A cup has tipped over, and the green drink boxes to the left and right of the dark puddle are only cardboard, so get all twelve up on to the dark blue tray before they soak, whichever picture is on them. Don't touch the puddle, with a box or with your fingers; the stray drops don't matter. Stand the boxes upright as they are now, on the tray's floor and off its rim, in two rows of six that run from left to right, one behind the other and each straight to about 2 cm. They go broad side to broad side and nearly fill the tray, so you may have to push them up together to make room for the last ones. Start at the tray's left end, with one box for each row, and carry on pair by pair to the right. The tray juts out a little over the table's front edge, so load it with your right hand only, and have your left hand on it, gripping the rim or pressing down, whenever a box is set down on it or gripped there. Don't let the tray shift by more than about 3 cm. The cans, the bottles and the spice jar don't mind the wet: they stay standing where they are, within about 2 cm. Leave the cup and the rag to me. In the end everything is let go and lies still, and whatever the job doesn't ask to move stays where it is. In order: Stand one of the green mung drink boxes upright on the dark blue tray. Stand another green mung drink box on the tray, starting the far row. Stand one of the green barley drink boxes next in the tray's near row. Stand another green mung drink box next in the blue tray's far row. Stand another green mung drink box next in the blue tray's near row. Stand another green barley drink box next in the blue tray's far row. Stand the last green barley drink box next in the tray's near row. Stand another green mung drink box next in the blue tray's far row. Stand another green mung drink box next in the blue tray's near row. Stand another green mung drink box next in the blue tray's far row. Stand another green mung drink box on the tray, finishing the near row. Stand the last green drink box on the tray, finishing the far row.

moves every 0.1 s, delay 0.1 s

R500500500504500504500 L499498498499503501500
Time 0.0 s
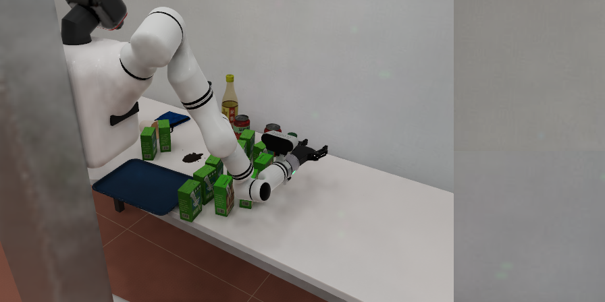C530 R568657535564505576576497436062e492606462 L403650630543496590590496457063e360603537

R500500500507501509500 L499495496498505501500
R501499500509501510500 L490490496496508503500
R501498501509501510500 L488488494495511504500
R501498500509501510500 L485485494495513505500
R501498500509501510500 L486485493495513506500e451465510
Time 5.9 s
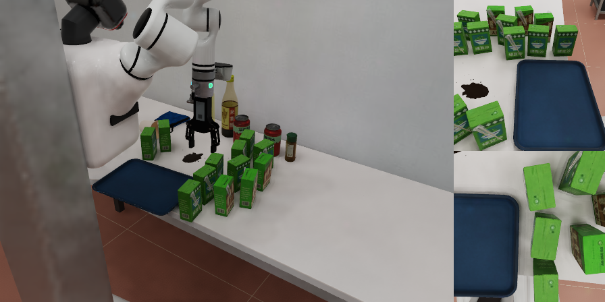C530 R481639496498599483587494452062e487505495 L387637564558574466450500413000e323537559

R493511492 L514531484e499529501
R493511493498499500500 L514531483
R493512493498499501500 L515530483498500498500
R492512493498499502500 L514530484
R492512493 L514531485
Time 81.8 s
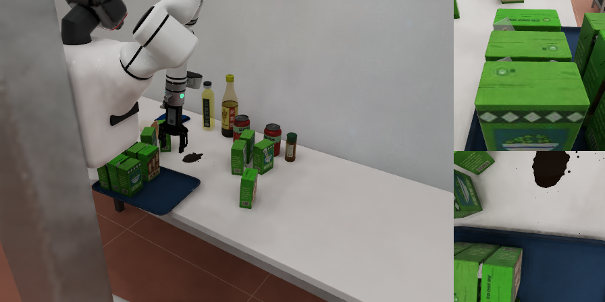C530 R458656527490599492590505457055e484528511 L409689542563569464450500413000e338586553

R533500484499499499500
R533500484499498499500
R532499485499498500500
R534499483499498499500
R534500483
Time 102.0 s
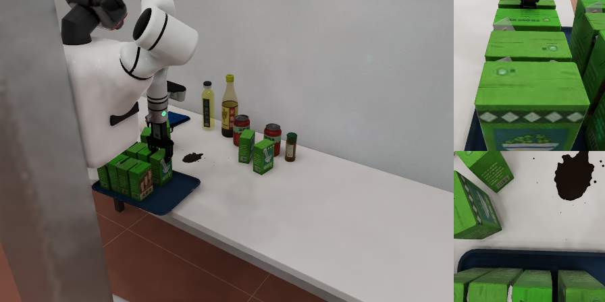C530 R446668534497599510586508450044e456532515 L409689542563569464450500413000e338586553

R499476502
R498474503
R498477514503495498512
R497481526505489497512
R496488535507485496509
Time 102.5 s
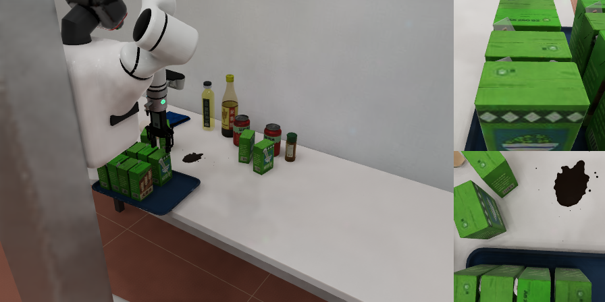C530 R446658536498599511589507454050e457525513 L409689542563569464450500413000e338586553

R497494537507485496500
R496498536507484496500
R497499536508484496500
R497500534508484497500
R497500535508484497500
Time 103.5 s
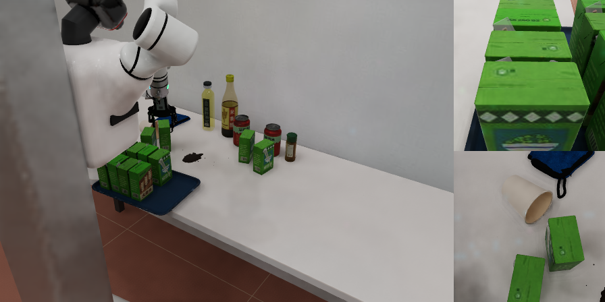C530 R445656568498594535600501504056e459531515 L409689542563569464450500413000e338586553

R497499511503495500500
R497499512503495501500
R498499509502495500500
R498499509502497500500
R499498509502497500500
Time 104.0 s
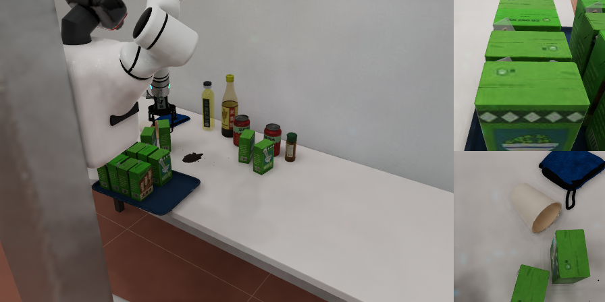C530 R445656572495592538599500512056e462533516 L409689542563569464450500413000e338586553

R498499509502496501500
R498499508502497501500
R500499506
R498498503
R499499501
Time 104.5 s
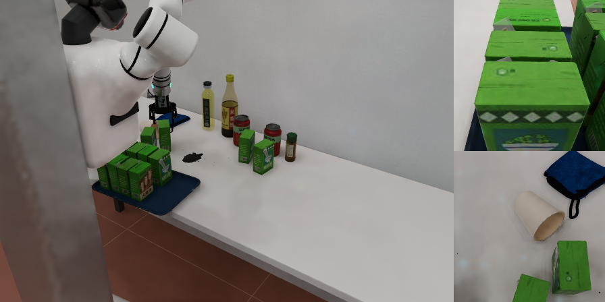C530 R444656575494592540599500516056e464535516 L409689542563569464450500413000e338586553

R499499501
R499499501
R498499501
R499499501
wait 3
R498505510
R496511519
R498518523
R499522521499500500500
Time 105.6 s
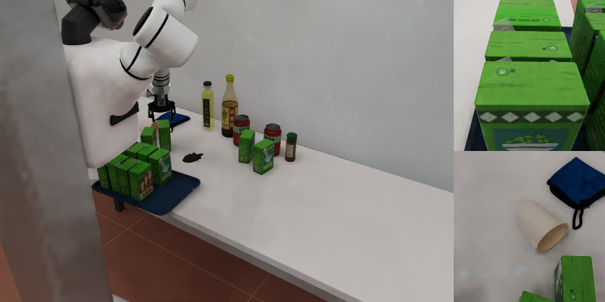C530 R443657581493591541598500518056e466540517 L409689542563569464450500413000e338586553

R499525518
R499526513
R498520505
R497515502
R498513503
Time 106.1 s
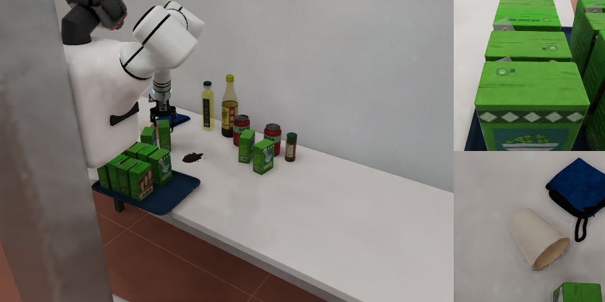C530 R442666590493591541598499518056e467557517 L409689542563569464450500413000e338586553

R499509501499501500460
R499505497499501500460
R499502497499501500460
R500500499499500500465
R500500499499500500467
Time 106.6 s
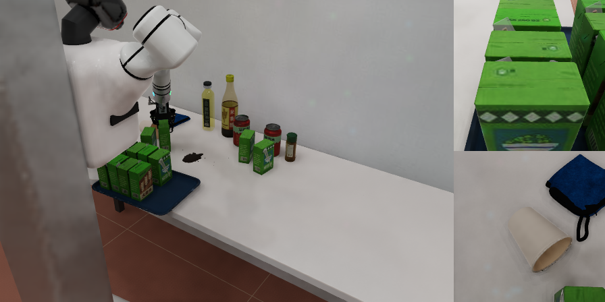C530 R442668591493591540598499518034e465562516 L409689542563569464450500413000e338586553

R500500499500500501467
R500496500500500501467
R501492500
R501483502
R500476503
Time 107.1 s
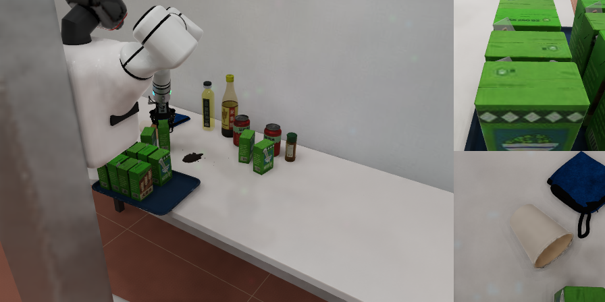C530 R441667589492592539598501518034e466560517 L409689542563569464450500413000e338586553

R502481505
R502490505
R501497503
R499498502
R499498502
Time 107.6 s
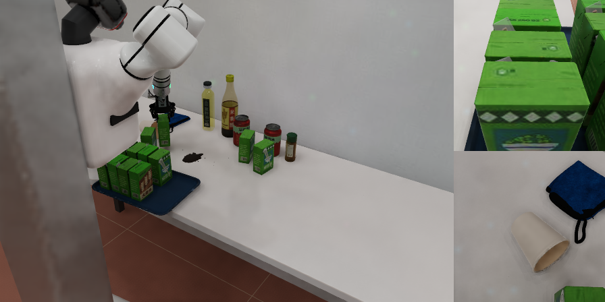C530 R442662590493591540598500518034e468555517 L409689542563569464450500413000e338586553

hold
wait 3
R504500494500496500490
R507500488500492500490
R513500480500487499490
R514499476501483500490
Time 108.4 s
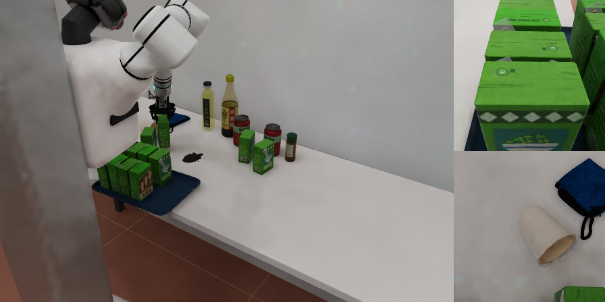C530 R442662586489592539596500527034e472552517 L409689542563569464450500413000e338586553

R512499471500482500490
R510499471500483501490
R507498472500483501490
R508499471500483501490
R510500472500482500490
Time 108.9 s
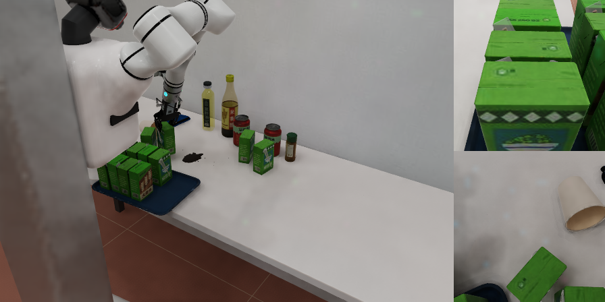C530 R445662572477591533581500558034e488549513 L409689542563569464450500413000e338586553

R512501472500483500490
R515501475499484500490
R516501475499483501490
R518502477499483501490
R521503476498484500490
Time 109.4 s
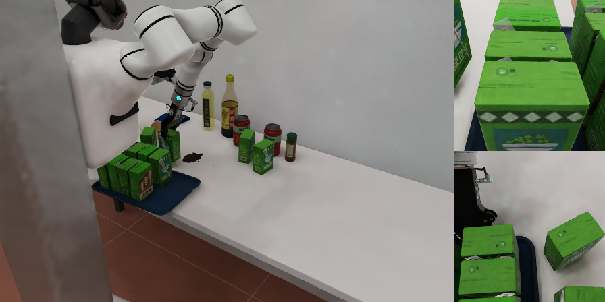C530 R450661559466591524556498583033e502553506 L409689542563569464450500413000e338586553

R520502478498484500490
R519501478499484501490
R518501478499483501490
R517502477498483500490
R513501478498483500490
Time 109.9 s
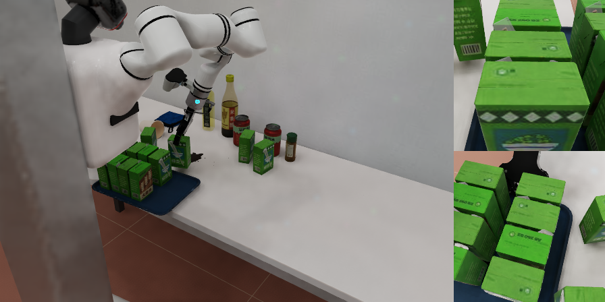C530 R459661549461591511525499597033e509558499 L409689542563569464450500413000e338586553

R511501478499483500490
R507501477499483501490
R505500476499482501490
R501500476500482501490
R498501475501482500490
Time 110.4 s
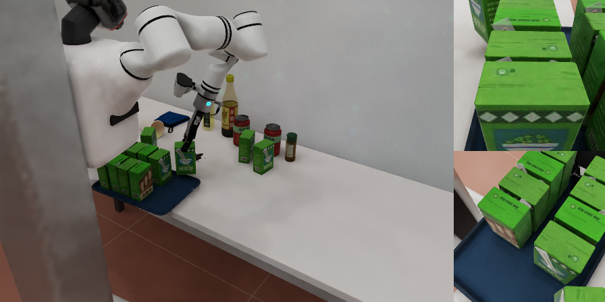C530 R464662538459591498491499600033e511559497 L409689542563569464450500414000e338586553

R496501474501481500490
R495500474500481500490
R493500473500481500490
R490500474500481501490
R488500473500481501490
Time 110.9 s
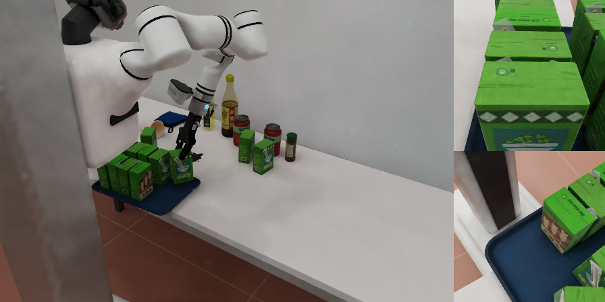C530 R461661527461591487459496591034e511559497 L409689542563569464450500414000e338586553

R487501473501480500490
R484500472501480501490
R484500474501480501490
R484500474500480501490
R482500474500480501490
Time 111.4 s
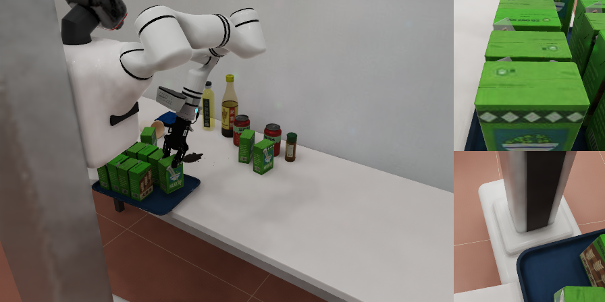C530 R454662514467591476431494572035e509558500 L409689542563569464450500414000e338586553

R482501476500482501490
R484502479500484501490
R488502485501488501490
R490506493500494500490
R492508499
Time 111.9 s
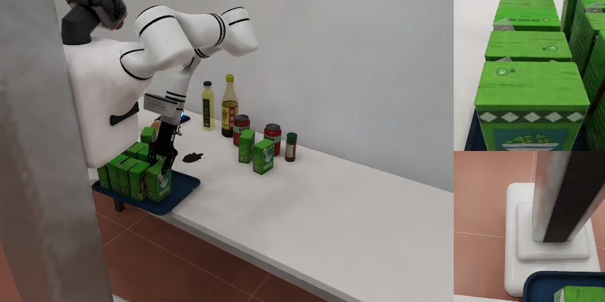C530 R447662505473591469415492552035e504559504 L409689542563569464450500414000e338586553

R493509501
R494507500
R495506500
R495506500500499500490
R496507500
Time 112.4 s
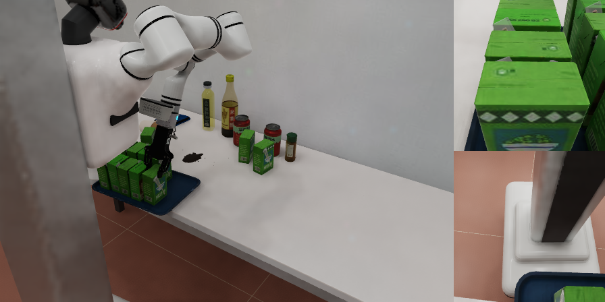C530 R444666507473591469414492551035e500561506 L409689542563569464450500414000e338586553

R497505499
R499502498500499500514
R500501497500499500510
R501501498499499500508
R502501498
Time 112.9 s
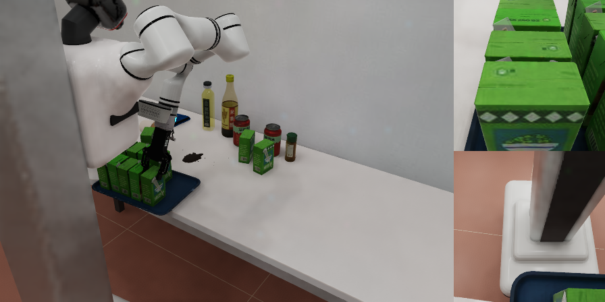C530 R442667507473591469414492550043e499562506 L409689542563569464450500414000e338586553

R501501498
R500500497
R500500498
hold
hold
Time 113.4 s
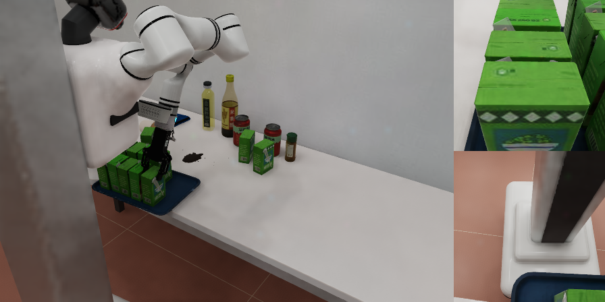C530 R443667506473591468414492550044e499562506 L409689542563569464450500414000e338586553

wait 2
R500492500
R500484500
R500477501
R501475502
R506480505501507500512
R510486508502514499512
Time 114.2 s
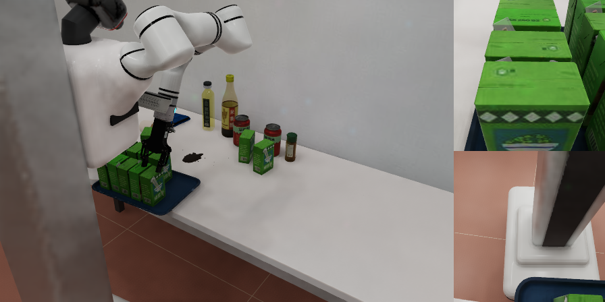C530 R443659506473591468414493551045e501557506 L409689542563569464450500414000e338586553

R515493510502518499508
R516497510502520499500
R517500510501521499500
R517500510502520499500
R517500510502520498500
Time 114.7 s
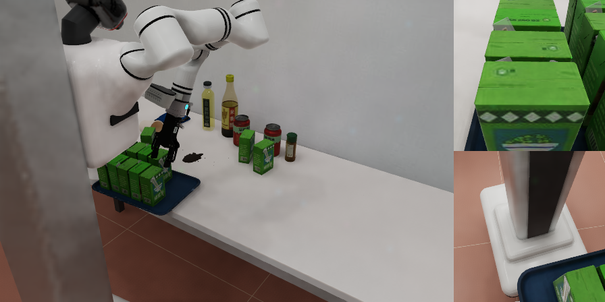C530 R450656510467592479435493575055e511552498 L409689542563569464450500414000e338586553

R517499509501520498500
R517499510501520499500
R518500510501520499500
R518500509501520498500
R517499509501520498500
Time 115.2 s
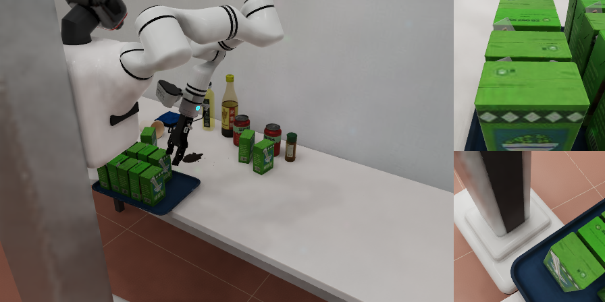C530 R458656514465593492465494593055e517548490 L409689542563569464450500414000e338586553

R517499510501520498500
R518499510501520498500
R517499510501519499500
R517499509501519499500
R517500509500520498500
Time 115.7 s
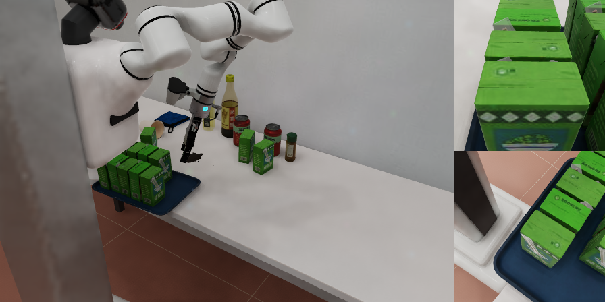C530 R466656518467594505500495600055e521544485 L409689542563569464450500414000e338586553

R517499509500519498500
R516498511501519498500
R517498511500519498500
R516498510500518499500
R516498511500519499500
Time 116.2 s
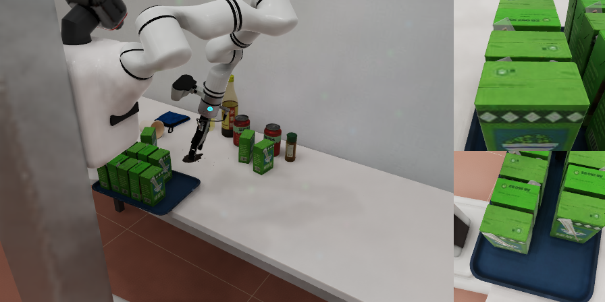C530 R475656522474596513535497594055e522540482 L409689542563569464450500414000e338586553

R517499510500519498500e496487503
R516498511501518498500e495487505
R515497512501518499500
R515497512500518499500
R516498511499519499500
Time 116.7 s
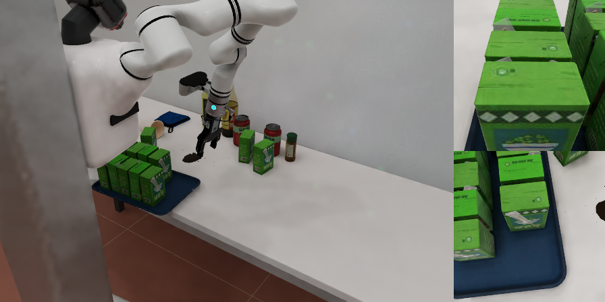C530 R483656526482596519565497576055e520535483 L409689542563569464450500414000e338586553

R516498512500519499500
R516498511500518499500
R516498510500518499500
R516498511499519499500
R516498510499518499500
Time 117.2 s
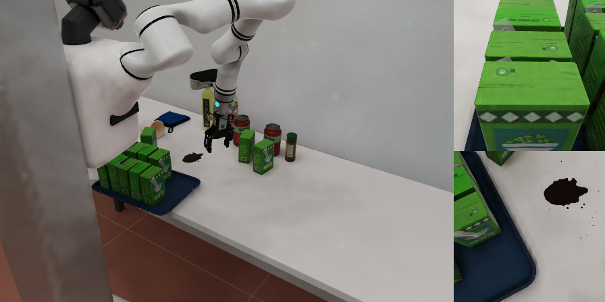C530 R492656530491597522588497548055e519533485 L409689542563569464450500414000e338586553

R515499510499519500500
R515500508499519500500
R515499509499519500500
R515499509498518500500
R515499509498519500500
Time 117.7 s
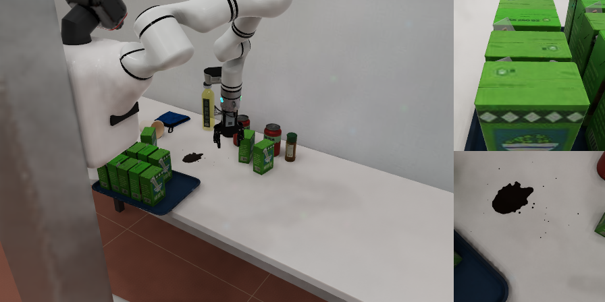C530 R500656534499598521599498515055e517532487 L409689542563569464450500414000e338586553

R514499509499519501500
R514499510499519501500
R515500509499520501500e494500508
R514500509499519501500e494500508
R514499510499519501500
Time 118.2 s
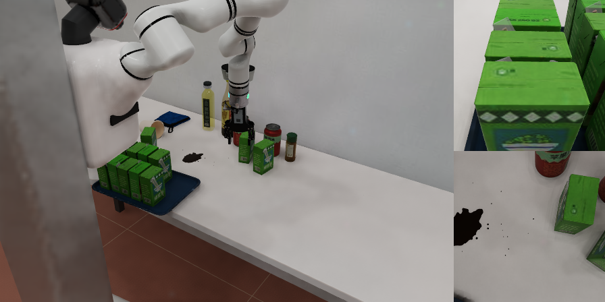C530 R509656537505598517598499480055e515533490 L409689542563569464450500414000e338586553

R514499510499520501500
R513499509499520501500
R512499509499517501500
R510499509500514501500
R507500507500512502500
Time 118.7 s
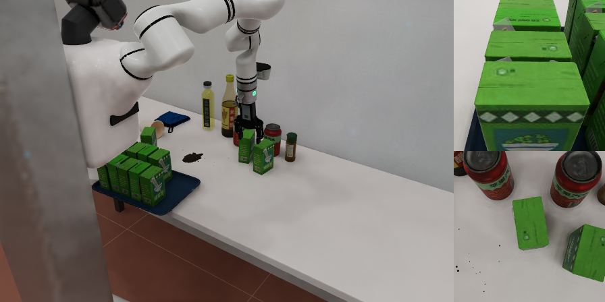C530 R517656541509599512586499449055e514535493 L409689542563569464450500414000e338586553

R503501503500507501500
R503501502500506501500
R504501502500507501500
R506500504500509501500
R505500504500509501500
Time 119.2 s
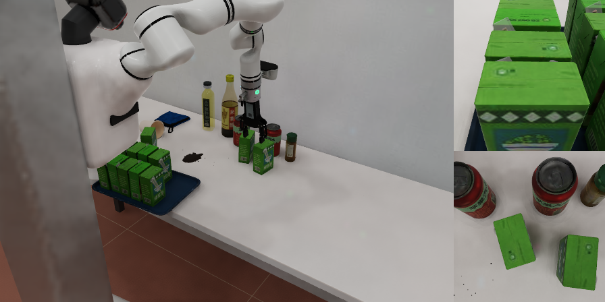C530 R520656543509599511578499437055e513536494 L409689542563569464450500414000e338586553

R504500504500508501500
R501501502500504501500
hold
hold
hold
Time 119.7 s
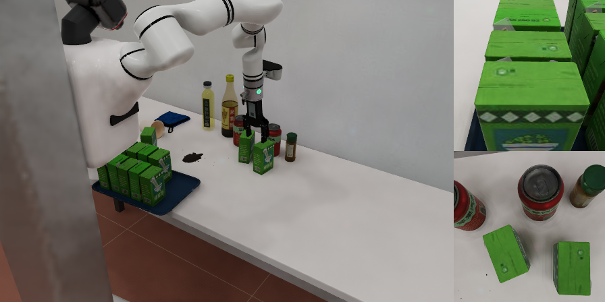C530 R522656544509599510573500431055e513538495 L409689542563569464450500414000e338586553

hold
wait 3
R505506506
R510512511
R513519512
R512522511
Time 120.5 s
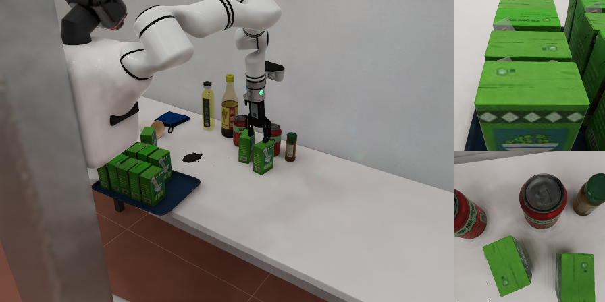C530 R524658547509599511573500431055e513543496 L409689542563569464450500414000e338586553

R509524509
R505524506
R501517502
R500512501
R501510502
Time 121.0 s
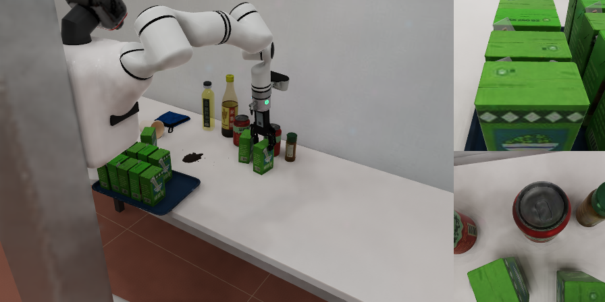C530 R528668551509599510573500431055e510555499 L409689542563569464450500414000e338586553

R500506500499500500460
R498503499499500500460
R499500500500500500460
R500499500500500500465
R500499500500500500466
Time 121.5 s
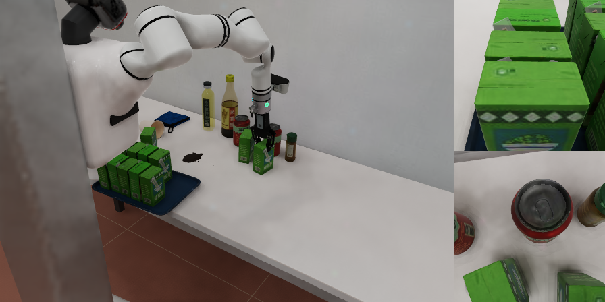C530 R529670551509599509572500431034e509558500 L409689542563569464450500414000e338586553

R501499500500500500467
R501495500500500500467
R501491500
R501482502
R502476502
R503483502
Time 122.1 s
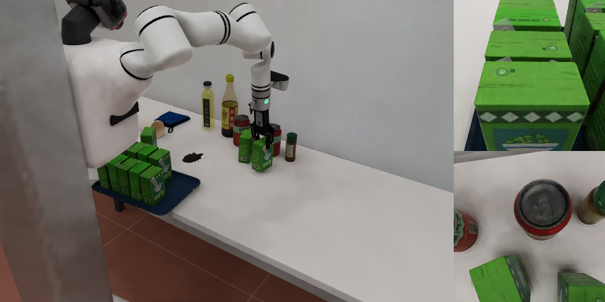C530 R528666551508599509572500431034e509555499 L409689542563569464450500414000e338586553

R504493502
R502499500
hold
hold
R502499501
R502499501
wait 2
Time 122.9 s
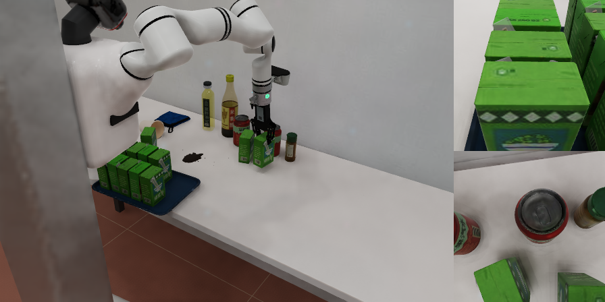C530 R529663551509599509572500431034e510551499 L409689542563569464450500414000e338586553

hold
R489500496500498500490
R478500492500496500490
R470499490500494500490
R471498491501493500490
R470498491501493500490
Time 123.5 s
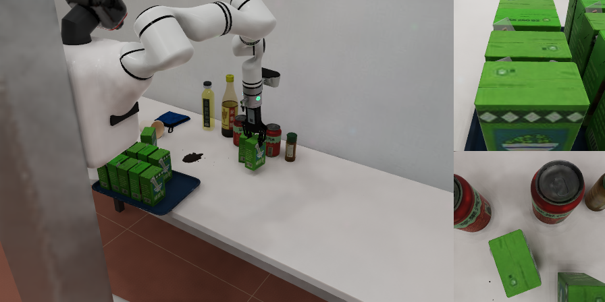C530 R520663548509599509576500435034e511546499 L409689542563569464450500414000e338586553

R469498490501493500490
R468498490501493500490
R468498491501493500490
R468498491500493500490
R467499491500493500490
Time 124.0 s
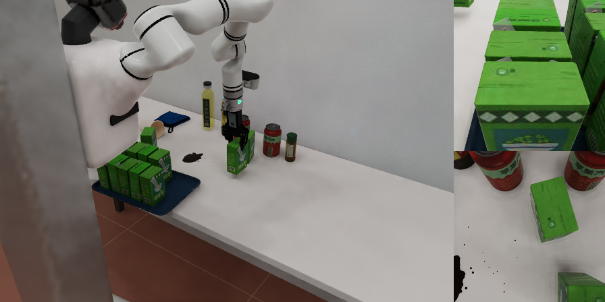C530 R504663542508599511582500443034e507538501 L409689542563569464450500414000e338586553

R466500490500494500490
R465500489500494501490
R465499490501496501490
R466500489e464486517
R465500489500497501490
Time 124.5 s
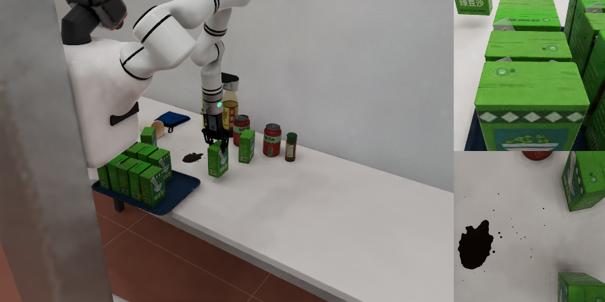C530 R489663536507599512585500447034e497532506 L409689542563569464450500414000e338586553

R463500489501496503490
R465500488501497503490e462492511
R465500486501496502490e490501504
R464501488501496502490
R470501487501497502490
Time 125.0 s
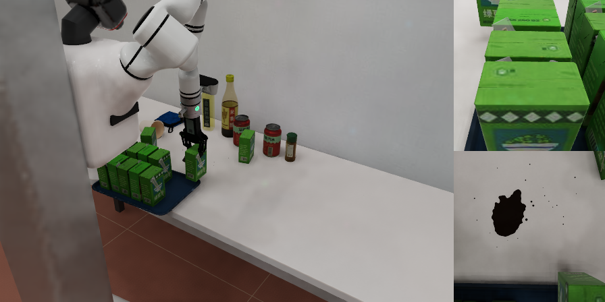C530 R471662531502599514586505449034e483529512 L409689542563569464450500414000e338586553

R485502490e509509500
R484503491
R484503493500501500490
R477503492
R489503494
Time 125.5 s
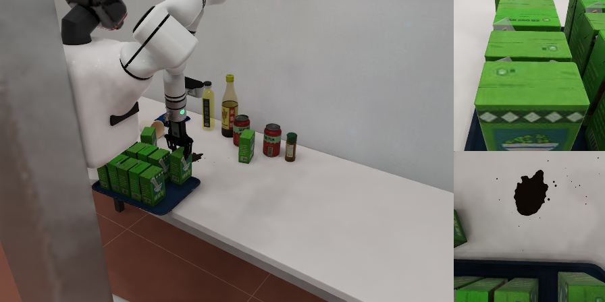C530 R461663528501599515586507450034e485532512 L409689542563569464450500414000e338586553

R493506498e502509502
R493508501e501511502
R493509500
R495508500
R494506501
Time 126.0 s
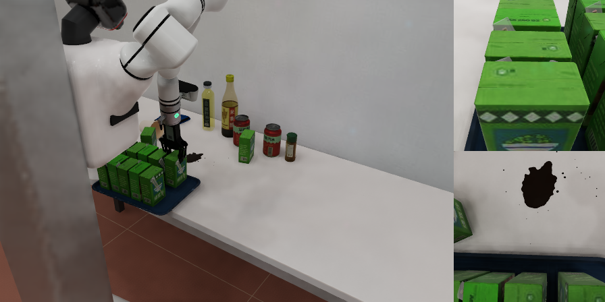C530 R458666528501599515586507450034e484536514 L409689542563569464450500414000e338586553

R494506500
R494506500
R496505500
R498503499500500501514
R499502498500500501511
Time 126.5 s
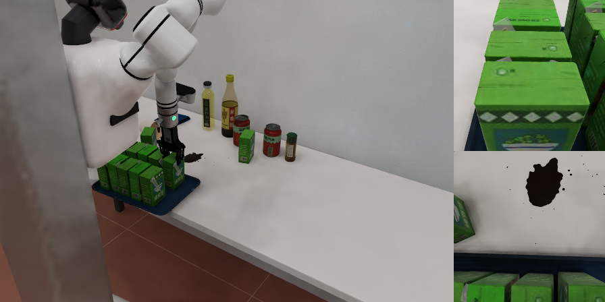C530 R456668529501599515586507450034e482539515 L409689542563569464450500414000e338586553

R500501498500501501509
R500500498
R500500498
hold
hold
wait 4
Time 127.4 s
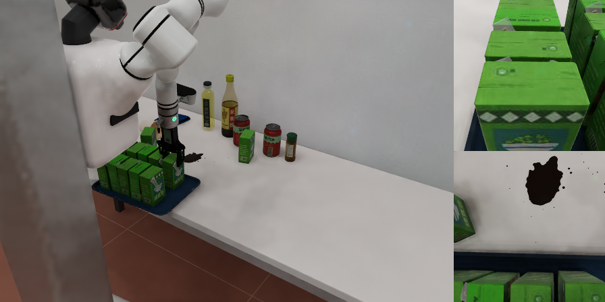C530 R456668528500599515586508450043e483539514 L409689542563569464450500414000e338586553

R500492500
R500484500
R500477502
R500475503
R510478508501498499512
R520482513502498498513
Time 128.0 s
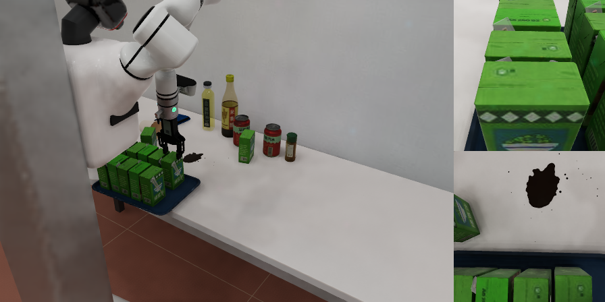C530 R456660528500599515587508450045e483531512 L409689542563569464450500414000e338586553

R529490517503499497509
R529495518503498498500
R531498518503498498500
R531499518503498498500
R531499518502498498500
